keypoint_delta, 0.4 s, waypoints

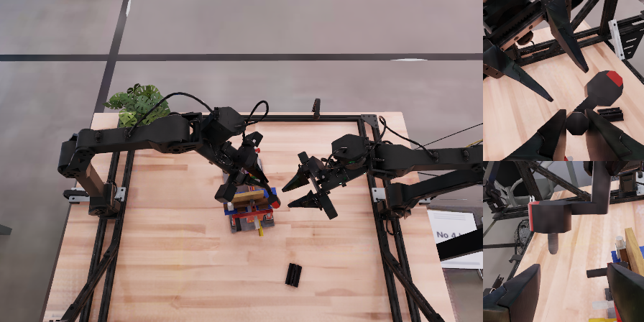R 110 740 256, -87 37 -32, -22 30 93, 42. L 42 698 277, 76 55 -34, -41 1 -91, 12. Camera 1029, -1 90 43, 100 1 0

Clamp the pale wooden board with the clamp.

R541491521486549574521519591 L503491508485546562462550544
